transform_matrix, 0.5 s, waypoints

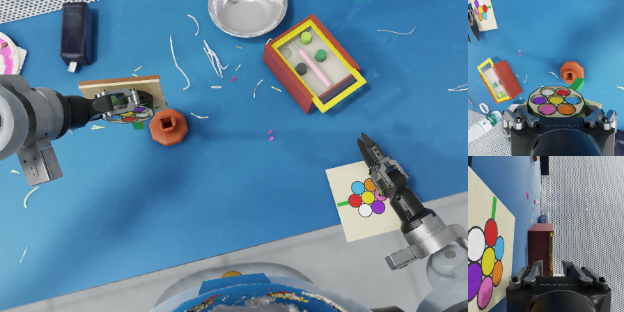R 338 -286 66, 93 38 -4, 3 2 100, 34. L 414 136 211, 33 -47 -82, 3 87 -48, 90. Camera 80 2 1021, 27 -4 -96, -13 -99 0
right matrix: -0.376 0.029 0.926 0.338 0.926 0.024 0.376 -0.286 -0.011 0.999 -0.036 0.066; gripper: 0.034
left matrix: -0.944 0.027 0.328 0.414 -0.137 0.874 -0.466 0.136 -0.300 -0.485 -0.822 0.211; gripper: 0.090

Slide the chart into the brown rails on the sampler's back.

right matrix: -0.152 0.002 0.988 0.168 0.988 0.003 0.152 -0.292 -0.003 1.000 -0.003 0.065
left matrix: -0.944 0.027 0.328 0.414 -0.137 0.874 -0.466 0.136 -0.299 -0.485 -0.822 0.211; gripper: 0.049
